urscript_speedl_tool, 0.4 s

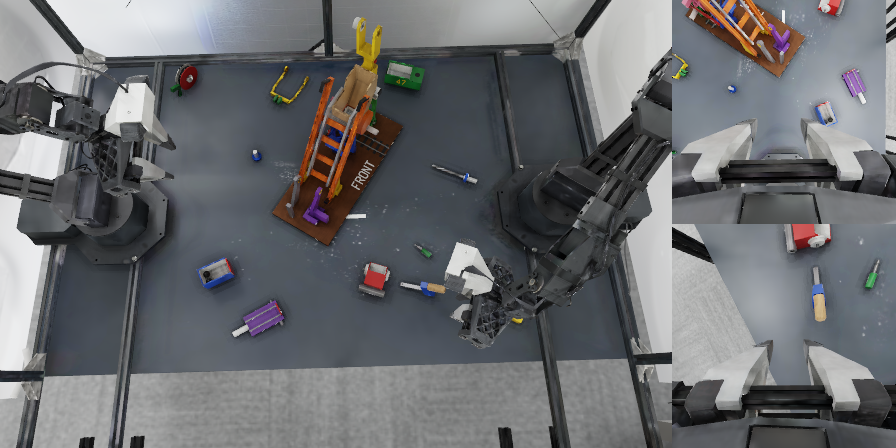R 215 836 103, -41 91 -1, 40 19 90, 33. L -286 665 318, 51 86 3, 5 1 -100, 48. Camera 968, -1 95 30, 100 1 0

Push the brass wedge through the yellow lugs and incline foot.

speedl(in_tool([-0.098, 0.011, -0.060, -0.12, -0.12, 0.05]), a=5) # right
rq_move(125) # right
speedl(in_tool([-0.002, 0.001, 0.000, 0.00, 0.00, 0.00]), a=5) # left
rq_move(58) # left
